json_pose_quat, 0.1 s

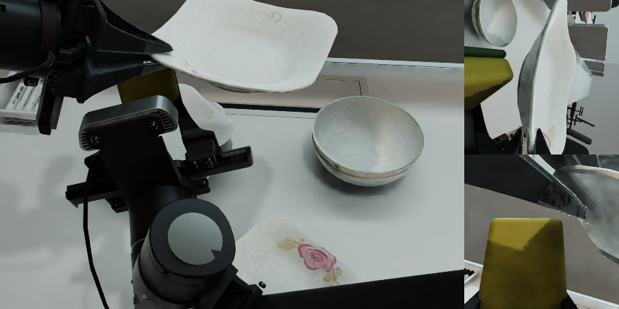R 346 79 262, 95 23 19, 19 -96 20, 47. L 336 68 338, 42 -80 -42, 22 -35 91, 9. Camera -25 -28 609, 67 5 -74, 8 -100 0
{"right": {"position": [0.346, 0.079, 0.262], "rotation": [0.013, -0.620, -0.137, -0.773], "gripper": 0.047}, "left": {"position": [0.336, 0.068, 0.338], "rotation": [0.527, 0.813, 0.216, 0.120], "gripper": 0.009}}

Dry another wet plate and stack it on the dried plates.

{"right": {"position": [0.325, 0.071, 0.245], "rotation": [0.066, -0.647, -0.189, -0.736], "gripper": 0.002}, "left": {"position": [0.348, 0.067, 0.332], "rotation": [0.531, 0.795, 0.226, 0.187], "gripper": 0.000}}
